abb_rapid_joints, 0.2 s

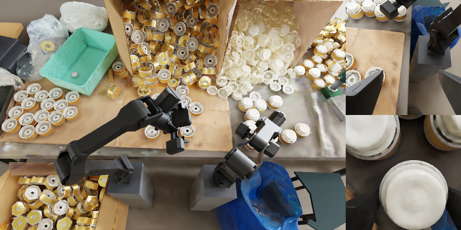R joints -44 76 36 -38 -2 -7, 174 -368 33, 18 -12 -98, -60 -80 -1, 67. L joints -53 62 67 -59 20 24, 114 -40 250, 6 -65 -76, -99 -11 2, 68. Camera -196 4 940, 48 1 -88, 4 -100 1
T_ROB_R: MoveAbsJ [-43.6,76.1,36.5,-37.9,-1.8,-6.7], vmax, fine, tool0;
T_ROB_R: g_MoveTo 67.1;
T_ROB_L: MoveAbsJ [-53.4,61.8,67.1,-59.0,19.9,23.7], vmax, fine, tool0;
T_ROB_L: g_MoveTo 67.9;

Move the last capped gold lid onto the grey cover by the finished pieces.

T_ROB_R: MoveAbsJ [-43.5,76.9,35.6,-36.1,-1.8,-6.7], vmax, fine, tool0;
T_ROB_R: g_MoveTo 62.4;
T_ROB_L: g_MoveTo 68.8;
